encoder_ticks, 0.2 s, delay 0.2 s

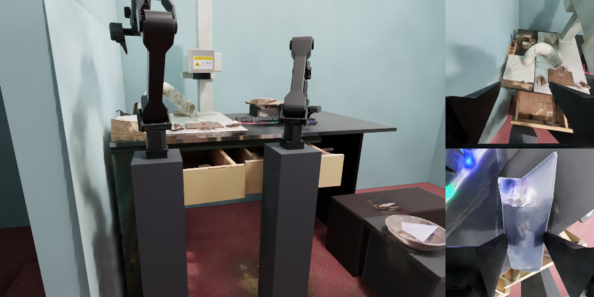R joints -31 125 91 -57 0 14, 347 -430 9, -1 1 -100, -71 -70 0, 50. L joints 9 56 78 -68 0 0, 241 260 312, 68 11 -73, 17 -99 0, 85. Camera -795 204 237, 94 -22 -27, -23 -97 0
1690,3474,3088,1404,2047,2209,50,2156,2691,2935,1273,2049,2048,85

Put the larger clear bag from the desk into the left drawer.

1724,3155,2782,1509,2042,2112,8,2156,2691,2935,1273,2049,2048,86
